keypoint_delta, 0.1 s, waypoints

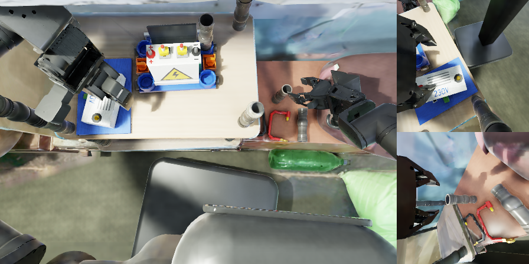R 351 868 296, -53 69 50, -69 0 -72, 62. L -216 648 189, 15 97 -17, -86 21 46, 100. Camera 730, 0 99 16, 100 0 0

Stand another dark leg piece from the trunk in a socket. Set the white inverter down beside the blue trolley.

R506517490501502496506502503 L481506495457485480479519519
